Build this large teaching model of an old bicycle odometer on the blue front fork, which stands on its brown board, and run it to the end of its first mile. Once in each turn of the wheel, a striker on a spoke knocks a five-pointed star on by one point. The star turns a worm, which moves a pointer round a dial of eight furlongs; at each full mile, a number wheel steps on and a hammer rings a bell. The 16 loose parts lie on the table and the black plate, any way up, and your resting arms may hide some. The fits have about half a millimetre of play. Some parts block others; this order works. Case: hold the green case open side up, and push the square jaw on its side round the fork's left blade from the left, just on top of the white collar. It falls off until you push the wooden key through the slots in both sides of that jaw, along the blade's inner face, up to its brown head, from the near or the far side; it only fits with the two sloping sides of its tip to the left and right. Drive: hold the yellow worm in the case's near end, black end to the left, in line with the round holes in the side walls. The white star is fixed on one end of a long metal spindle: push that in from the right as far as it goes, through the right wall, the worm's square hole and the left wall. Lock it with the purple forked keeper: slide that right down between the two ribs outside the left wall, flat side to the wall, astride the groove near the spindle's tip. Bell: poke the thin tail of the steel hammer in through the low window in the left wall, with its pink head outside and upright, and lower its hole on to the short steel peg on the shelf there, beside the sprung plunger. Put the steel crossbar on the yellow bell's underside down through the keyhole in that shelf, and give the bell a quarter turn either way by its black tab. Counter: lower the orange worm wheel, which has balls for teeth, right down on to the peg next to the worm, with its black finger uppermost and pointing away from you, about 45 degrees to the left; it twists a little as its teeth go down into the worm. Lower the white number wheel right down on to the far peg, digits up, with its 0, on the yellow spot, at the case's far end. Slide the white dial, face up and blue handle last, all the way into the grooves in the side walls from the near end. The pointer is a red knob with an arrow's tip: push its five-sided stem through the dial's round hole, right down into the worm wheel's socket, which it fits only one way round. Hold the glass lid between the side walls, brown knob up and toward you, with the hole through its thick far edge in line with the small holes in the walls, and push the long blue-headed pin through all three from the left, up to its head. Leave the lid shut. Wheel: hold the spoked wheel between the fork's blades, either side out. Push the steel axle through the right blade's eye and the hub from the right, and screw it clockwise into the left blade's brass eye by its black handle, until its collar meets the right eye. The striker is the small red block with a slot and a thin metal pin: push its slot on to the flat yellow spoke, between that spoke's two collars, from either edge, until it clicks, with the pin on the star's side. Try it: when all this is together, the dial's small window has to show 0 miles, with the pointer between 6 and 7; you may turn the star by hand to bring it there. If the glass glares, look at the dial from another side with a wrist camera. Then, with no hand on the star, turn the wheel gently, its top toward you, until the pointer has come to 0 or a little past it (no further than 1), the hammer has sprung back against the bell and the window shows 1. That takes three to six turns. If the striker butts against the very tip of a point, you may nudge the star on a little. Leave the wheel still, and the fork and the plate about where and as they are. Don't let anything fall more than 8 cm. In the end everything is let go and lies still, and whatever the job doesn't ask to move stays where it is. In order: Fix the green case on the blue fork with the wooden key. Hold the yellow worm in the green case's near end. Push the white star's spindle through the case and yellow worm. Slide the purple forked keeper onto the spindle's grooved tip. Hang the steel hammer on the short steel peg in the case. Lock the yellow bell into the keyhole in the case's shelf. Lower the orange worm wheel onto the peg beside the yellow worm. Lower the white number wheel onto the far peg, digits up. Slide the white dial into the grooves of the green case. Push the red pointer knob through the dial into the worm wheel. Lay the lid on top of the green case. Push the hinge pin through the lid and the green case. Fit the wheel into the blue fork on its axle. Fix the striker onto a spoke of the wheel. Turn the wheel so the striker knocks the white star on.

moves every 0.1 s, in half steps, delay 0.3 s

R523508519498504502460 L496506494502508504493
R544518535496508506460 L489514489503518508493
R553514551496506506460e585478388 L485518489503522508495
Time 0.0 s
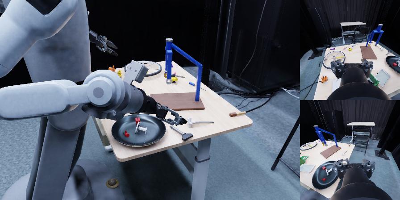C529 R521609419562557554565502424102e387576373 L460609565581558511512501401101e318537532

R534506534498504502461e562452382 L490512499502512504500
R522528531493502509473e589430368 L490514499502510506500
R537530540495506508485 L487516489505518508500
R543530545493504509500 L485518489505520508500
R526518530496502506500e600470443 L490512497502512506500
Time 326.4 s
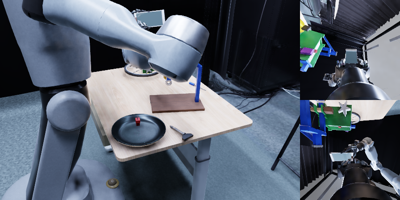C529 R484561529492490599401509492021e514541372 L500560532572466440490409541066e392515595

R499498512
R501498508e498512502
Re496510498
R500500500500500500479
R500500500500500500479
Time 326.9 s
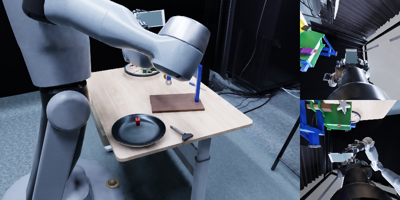C529 R484561532492490599401509492021e515542374 L500560532572466440490409541066e392515595

R500500500500500500489
R498500500500500500491
R498500500500498500491
R498500500500498500491
hold
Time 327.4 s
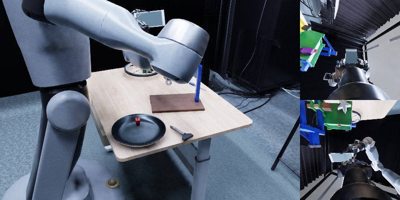C529 R484561532492490599401509493010e514543374 L500560532572466440490409541066e392515595

hold
hold
hold
L500500500498500500514
L500500500498500500509
L500502498500500500506
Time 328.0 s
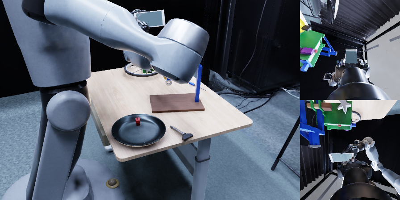C529 R484561532491490599401509492010e514543374 L500560532572466440490409541066e392515595

L500504498
L500504498
L500504498
L487510509
L475516518
L476518524
L487512513
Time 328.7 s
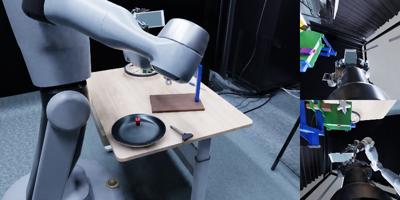C529 R484561532491491599401509492010e514543374 L500559533572465440490409541074e392515595

L489510511
L487510511
L487512513
L489510511
L489510511
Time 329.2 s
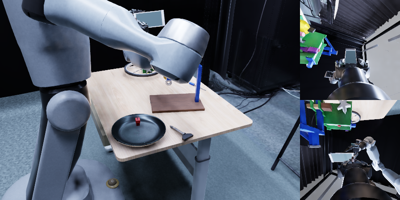C529 R484561532491490599401509492010e514543374 L495561536572465440490409541074e388516595

L489510511e482510497
L489510509e482510497
L492508507
L496506504
L498504502
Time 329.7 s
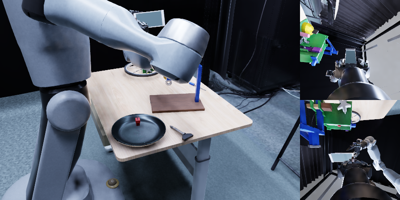C529 R484561532491490599401509492010e514543374 L493563538572465440490410541074e385517595

L498504502
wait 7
R504514500486502499491 L514498507514506497460
R506528502470502500491 L529494514528510492460
R506528500466500498491 L541486519535512490467
R504526500468500498491 L539490519536512492486
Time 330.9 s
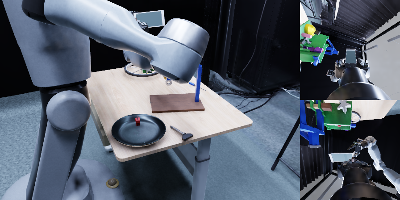C529 R484562532491493599401509492010e515542374 L492564539572466439491409540069e384517594

R506528502468500498491 L539490521535512490495
R504528502466500498491 L538492522535512490500e546466503
R504526502466500498491 L539490521535512490500e550460501
R504526502468500498491e516482529 L539492521536512492500
R506528504468500498491e518484535 L538494522536512492500
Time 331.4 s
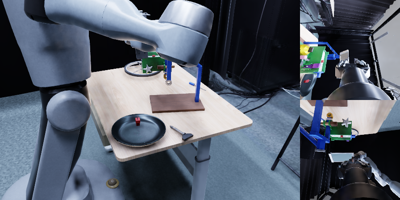C529 R486571532493524597401506491010e517534375 L501562543562482423486402512031e390513595

R508528503466500498491 L539492521535512490500
R512528503466500496491 L539496521533512490500e557458490
R514526505468502496491 L539498521533512490500e563454488
R514530505468502498491 L538506522536512492500
R514530505466500498491 L538508524536512492500
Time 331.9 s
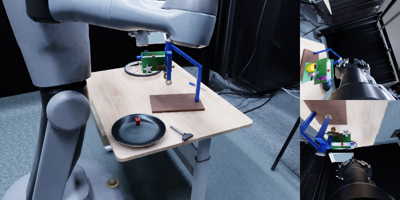C529 R487580532493554584401503490010e522527385 L510561548551503414478404483030e402504594

R516530503466502498491e515426577 L539514521535512490500
R516526505468502496491e509414582 L541516521535512488500
R520532503466502494491 L539532521535512490500e563480480
R520534503464502496491 L539544521534512492500e565484478
R516518503480502499491e492440555 L533558518530512494500
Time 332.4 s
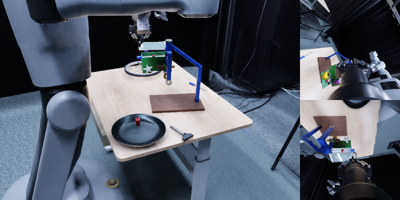C529 R488588532493577563401500490010e526516401 L519564553542527413467416458030e416496591

R512502503e489440521 L529564518526510492500
R510502497 L525560514524508494500
R504502498 L525558514522508495500
Re489454513 L527562512522508493500
Re483440517 L525568514524508494500
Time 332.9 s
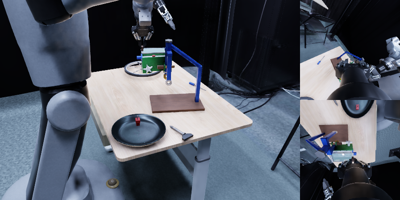C529 R490593532495588548400500491010e525501415 L528577558535547419456432441030e430495587

R508502497 L516538507514506497500
R504502498 L518536507514506495500e516518497
Re485458515 L523556515520506493500e522522495
Re479448517 L527566510522508493500
R508502497 L516540507514506497500
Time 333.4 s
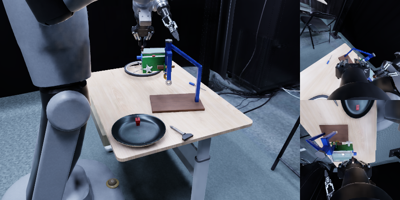C529 R490593532495588548400499491010e523493417 L533591560532559426449445434030e439499584

R506504498 L517540509514504497500
Re489474511 L521556515520506495500
Re485468513 L523568509522510495500
R506500498 L514540507514506497500
R504500498 L517538509514504497500
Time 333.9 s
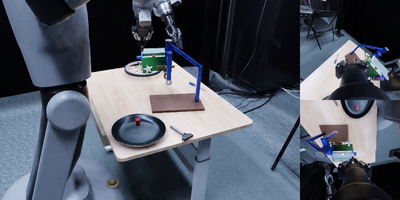C529 R490593532495588548400499491010e521487420 L538605563532569435443459429030e445503582

L523556517522506493500
Re491482509 L525568510524510494500
Re489480509 L514540505512506497500
R504502498 L518538507514506495500e516522493
L523554517520508493500
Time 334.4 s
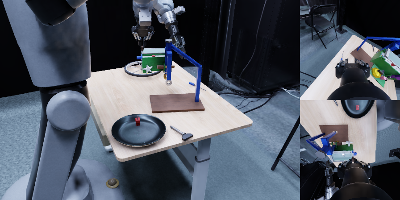C529 R490593532495588548400499491010e519483421 L543619566531578445437474427030e452508578

L524560506520508495500
L518538505514504497500
L514528505510504497500
L515532509512504495500
Re494488506 L512534505512506497500
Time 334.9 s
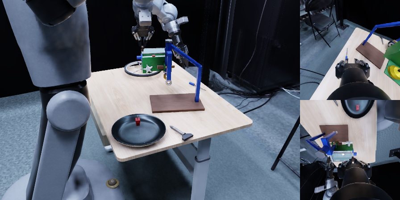C529 R491593532495588548400500491010e518481422 L547632568531584455432487428030e457514575

Re492488507 L510524503508504497500
L510518505508502497500
L506516506506502498500
L508512499504504498500
L506512502
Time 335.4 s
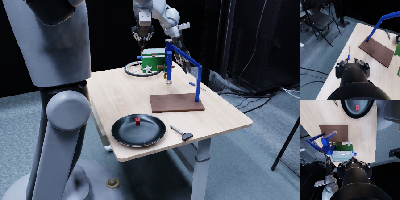C529 R490593532495588548400499491010e517480423 L550640570531587462429495429030e461518572

L506510502504502498500
L506510502
L506510498504502500500
L504506498
hold
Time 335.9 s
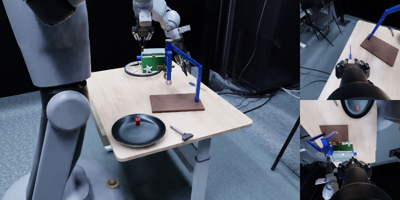C529 R491593532495588548400499491010e517480423 L551643571532588465428498430030e462520571

hold
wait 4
L508516495
L511530491
L509534487
L509524491
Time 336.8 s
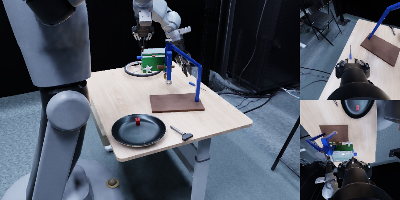C529 R491593532495588548400499491010e517480423 L552644571532589466428499431030e463521570

L508510495
L506510494
L505512492
L503514490
L503512492
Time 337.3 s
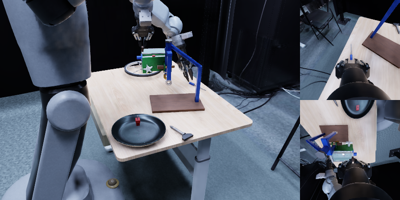C529 R491593532495588548400499491010e517480423 L554650570532589466428499431030e465527567

L505512492
L505512492
L504508494
L500502496
L500500496
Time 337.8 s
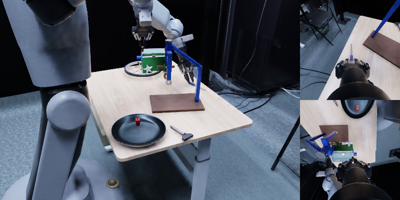C529 R491593532495588548400499491010e517480423 L555654569531589466428499431030e466530566

L500500494500500500470
L500500496500500500470
L498500496500500500481
L498500498500500500488
L498500498500500500488
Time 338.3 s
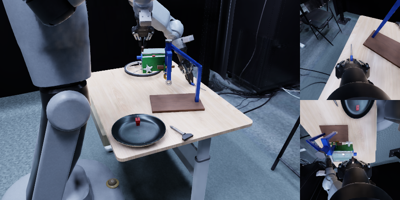C529 R491593532495588548400499491010e517480423 L556654568532589466428500431016e466531565

L498500500500500500488
hold
hold
hold
hold
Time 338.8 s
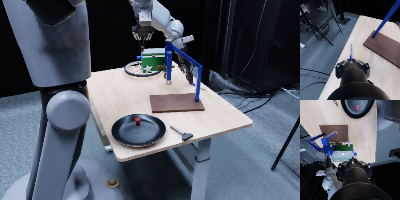C529 R491593532495588548400499491010e517480423 L556654568532589467428500431012e466529566

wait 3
L498470498
L498438498
L486418501504508496490
L462424499505516492490
L437430494507522489490
L425434491509526487490
L425436487505528484490
L427442489503528484490e424436535
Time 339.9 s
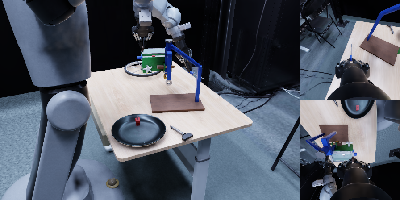C529 R491593532495588548400499491010e517480423 L552636570534588468423507437012e460512572

L433446492503528484490
L441440490503528480490
L443444494503526480490
L443448494503526480490
L450450495503526478490
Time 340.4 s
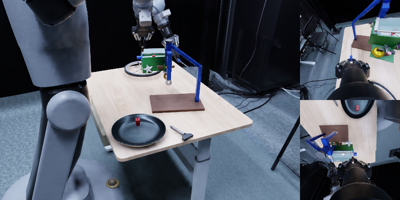C529 R491593532495588548400499491010e517480423 L535619569540584464412525460012e442493580

L454450497503526478490
L454454497503526478490
L456452497503526478490e406514528
L474474498501514488490e435518522
L498488496
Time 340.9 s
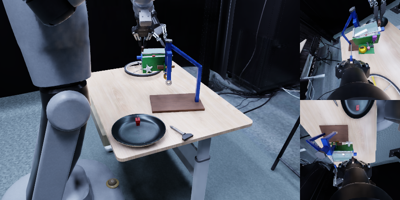C529 R491593532495588548400499491010e517480423 L522605569546577456412544485012e424485585

L504494494
L504498498
hold
hold
hold
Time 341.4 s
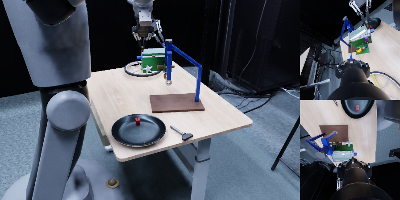C529 R491593532495588548400499491010e517480423 L517600569548574453414551493012e414486588

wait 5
R498502498502500498491
R498506498
R498510496
R500512498
R500512498
R500512498
R500500500
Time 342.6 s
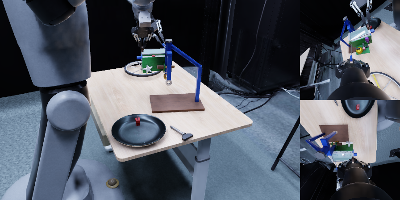C529 R491594532496587549400500491010e517480423 L517600569548574453414551493012e414486588

R500500500
hold
hold
hold
R498502500
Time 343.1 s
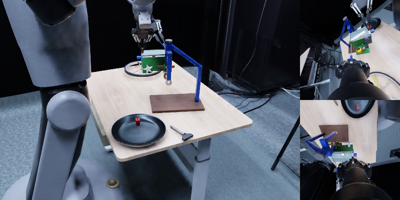C529 R491595532496587548400500491010e517481423 L517600569548574453414551493012e414486588

R498502498
R498504498
R498508498
R498510498
R498510498
R498508498e508516495
R498508498e510518495
R498504500
hold
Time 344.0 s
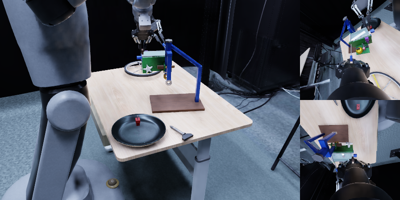C529 R491596532496587548400501491010e518481424 L517600569548574453414551493012e414486588

hold
hold
L498498498498498500490
L498498494
L495500492
L497500492e475520512
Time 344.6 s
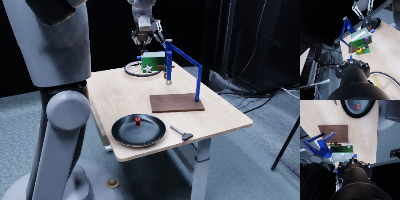C529 R490597532496587548400500491010e519483423 L517600569548574453414551492012e413487588

L497500492e473524514
L499498490
L499500488
L497502490
L499500488e486514507
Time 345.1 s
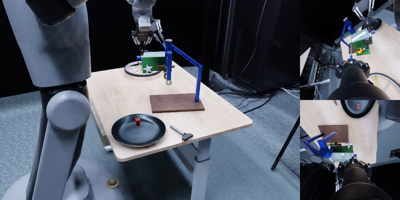C529 R490597532496587548400500491010e519484423 L517600568549573453415551491012e410489590

L499500488e484516507
L499500486
L499500486
L499500484
L499498482
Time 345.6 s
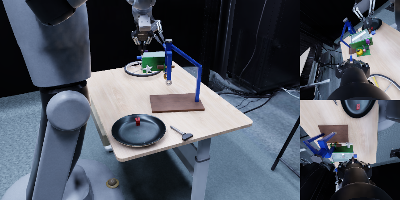C529 R490597532496587548400500491010e519484423 L517600566549574453415551491012e408491590

L499498482e490510505
L499498482e488512505
L501498482
L501498482
L499498482
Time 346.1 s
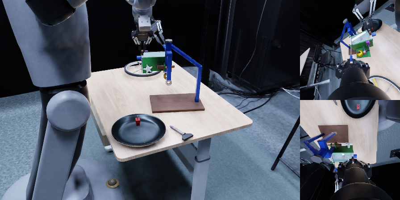C529 R490597532496587548400500491010e519484423 L518600563549574453414551491012e408492591

L501498480
L501498482
L499498482
L499498482
L501498482
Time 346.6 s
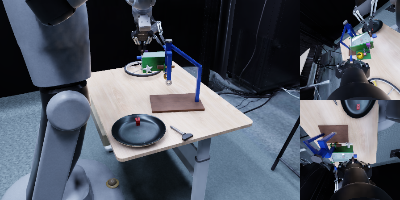C529 R490597532496587548400500491010e519484423 L518600560549574453414551491012e407492591

L501498482
L501498482
L499498482
L499498482
L501496482
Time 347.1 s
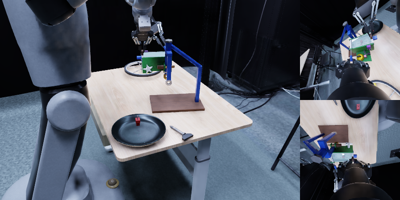C529 R490597532496587548400500491010e519484423 L518600557549574453414551491012e408492591

L501496482
L501496482
L501496480
L501496480
L499496482
